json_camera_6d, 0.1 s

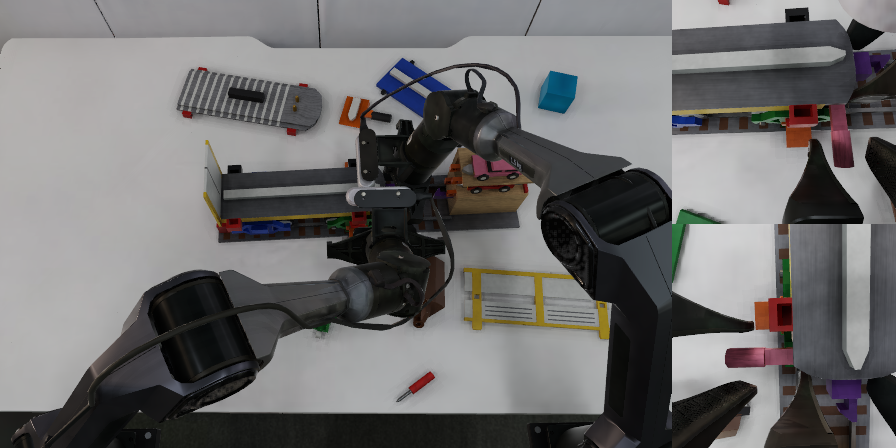R 88 -53 868, -26 38 89, -5 -92 38, 48. L 68 17 832, -3 -23 97, 100 -3 3, 39. Camera 845, -1 -38 -92
{"right": {"position": [0.088, -0.053, 0.868], "rotation": [-0.965, -0.057, -0.256, -0.047, -0.922, 0.384], "gripper": 0.048}, "left": {"position": [0.068, 0.017, 0.832], "rotation": [-0.027, -0.973, -0.228, 0.999, -0.034, 0.027], "gripper": 0.039}}

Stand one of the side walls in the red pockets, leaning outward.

{"right": {"position": [0.101, -0.055, 0.873], "rotation": [-0.968, -0.061, -0.242, -0.039, -0.921, 0.387], "gripper": 0.048}, "left": {"position": [0.069, 0.025, 0.831], "rotation": [-0.038, -0.976, -0.214, 0.999, -0.045, 0.026], "gripper": 0.039}}
